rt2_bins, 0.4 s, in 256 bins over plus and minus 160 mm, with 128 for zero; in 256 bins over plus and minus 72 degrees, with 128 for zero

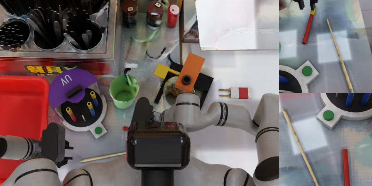R 210 -1 56, 7 24 -97, 96 -28 0, 25. L 135 254 93, 11 -38 -92, -99 6 -15, 24. Camera -62 38 1220, 33 0 -95, -1 -100 0

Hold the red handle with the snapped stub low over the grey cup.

0 128 128 128 128 128 128 154 119 121 120 138 147 148 160
